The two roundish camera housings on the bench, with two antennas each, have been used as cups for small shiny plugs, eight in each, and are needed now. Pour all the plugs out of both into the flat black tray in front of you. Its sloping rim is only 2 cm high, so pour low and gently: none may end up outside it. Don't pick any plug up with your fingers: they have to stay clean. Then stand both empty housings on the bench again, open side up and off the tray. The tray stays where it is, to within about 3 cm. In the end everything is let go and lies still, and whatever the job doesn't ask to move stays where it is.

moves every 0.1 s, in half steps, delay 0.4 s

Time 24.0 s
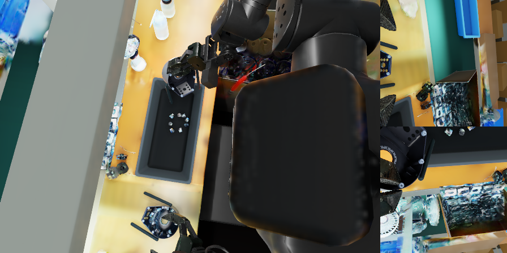C580 R479706343426567496435430529008e560591379 L467700203422558524531502595095e596629171

R535534583472550502493
R544544575470550502493
R545550570470548504493
R548554568470550504493
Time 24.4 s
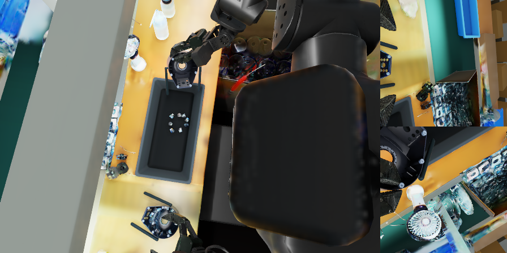C580 R482709360427568506453443567008e561588379 L467700203422558524531502595095e596629171

R551554559471550506493
R553550552473552509493
R557546548473552509493
R555542540476554511493
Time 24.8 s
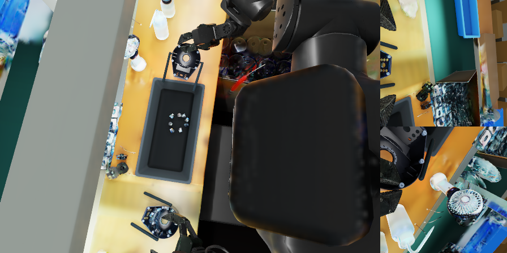C580 R489716374428568517481458589008e562593379 L467700203422558524531502595095e596629171

R554538534478554513493
R553538522480556514493e532554477
R552536516482556514493e536554474
R553534508486560511493
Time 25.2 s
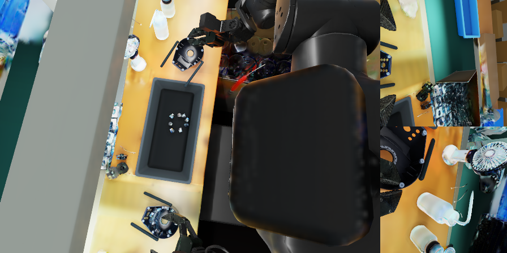C580 R498725386432566531521477595008e564603377 L467700203422558524531502595095e596629171

R547530501490560510493
R528524486492558512493
R524524479495558507493
R506532480497536505493
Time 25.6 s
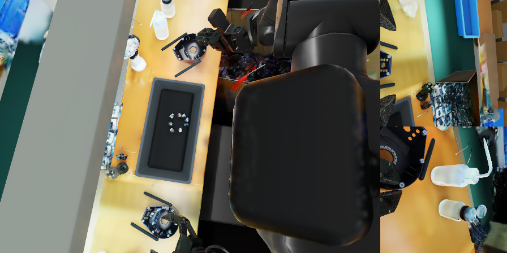C580 R511732393446565553565493575008e569615371 L467700203422558524531502595095e596629171

R491540487499512504493
R498534500
R498526498e510524478
R496512501500502502528e508512488
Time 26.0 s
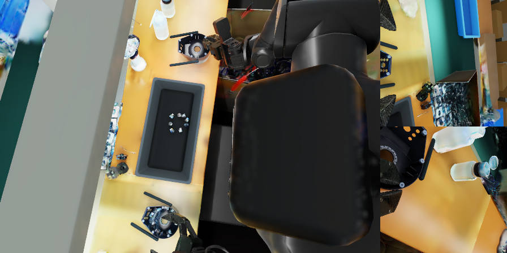C580 R516738390465565568588499547008e572626365 L467700203422558524531502595095e596629171

R502506500498502500528
R502502500498500500523
R500500500500500500509
hold
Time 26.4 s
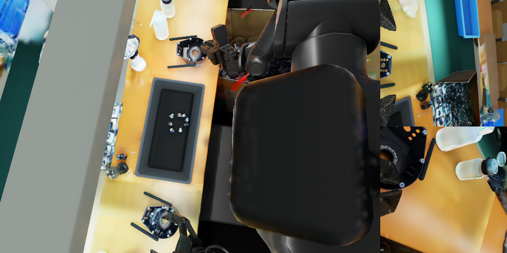C580 R515743391465564569589500545011e572631361 L467700203422558524531502595095e596629171

hold
hold
hold
hold
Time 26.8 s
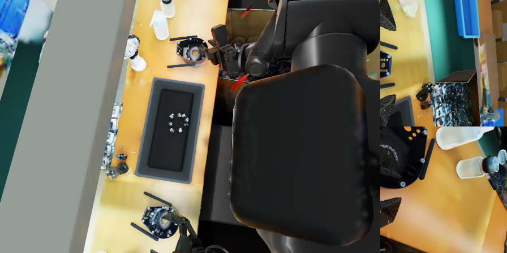C580 R516743390466564569589500545034e572631361 L467700203422558524531502595095e596629171

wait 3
R503486493 L504508497500508500460
R507474486 L509516496500516498460
R513454475 L518532486497532496460e467482409
R520438467 L525542483495544497461e455478389
R518446470 L531554471491552498476
R518460476 L532558475495554497486
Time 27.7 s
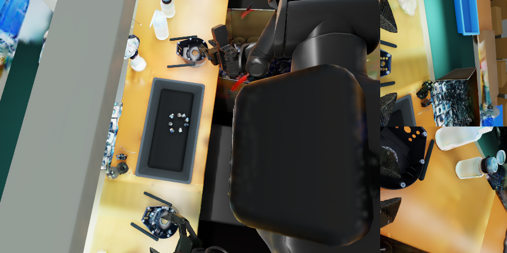C580 R516740389465564569589500545034e572630362 L468701203424558529537501593075e594628166

R510478488 L529560470495554495495
R505494497 L527556472495554497500
L525554472493556497500
L527558474493556497500
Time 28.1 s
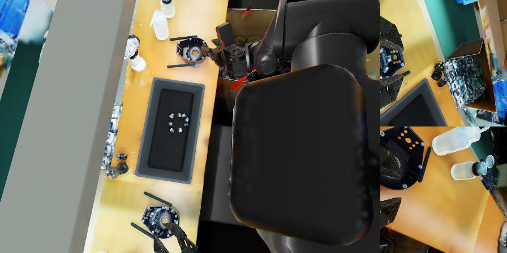C580 R518731384465564569589500545034e573624365 L474709202438559551564501577039e586626150

L522552475496550499500
L520550478497546496500
L511536483498534498500
L502524487498522500500
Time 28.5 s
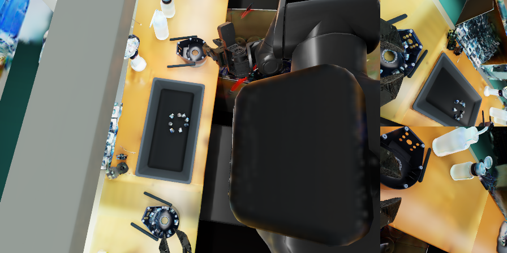C580 R519729383465564569589500545034e574623366 L481720198465562570590501544036e571627138

L503512495498512500500
L498504498
hold
hold
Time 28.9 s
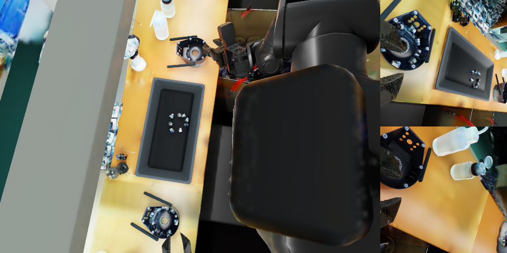C580 R519729383466564569589500545034e574623366 L486729194490564576599500514036e556631134

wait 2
L502512512
L504522522500498500500
L506538540502494498500
L506550550
L502544551
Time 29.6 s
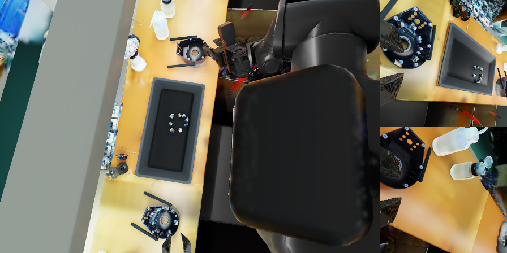C580 R519729383466564569589500545034e574623366 L486731194491565576599501512036e555633136

L494534540
L493524528
L496518521
L498510511500498500464
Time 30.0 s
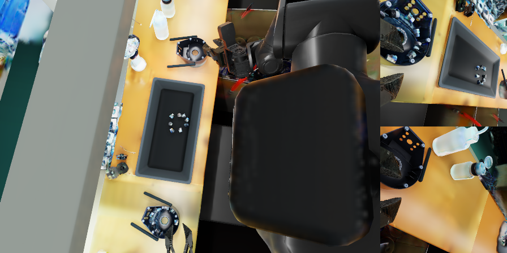C580 R519729383466564569589500545034e574623366 L487738201490565576599500514036e554638140

L499504504500498500464
L500502500500500500475
L500500502500500500494
L500500502500500500494
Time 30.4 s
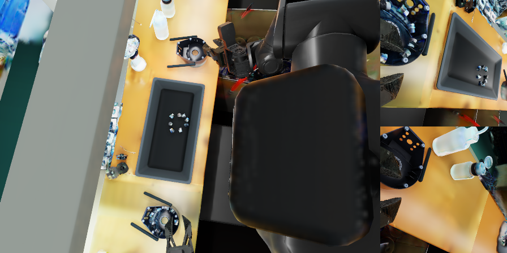C580 R519729383466564569589500545034e574623366 L486743207489564576599500514031e553642143

L500500500500500500494
L502484500
L502470500
L500456500
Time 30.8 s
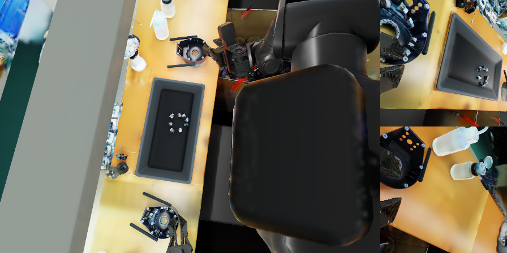C580 R519729383466564569589500545034e574623366 L486743207489565576599500515008e553642143

L500452500
L500468500
L500488500
hold
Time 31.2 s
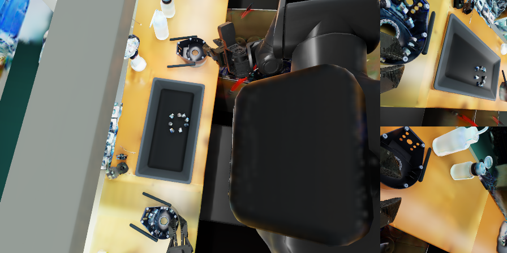C580 R519729383466564569589500545034e574623366 L486738207489565575599500515008e555640142

hold
hold
L499498515500498500494
L500498529500496500494
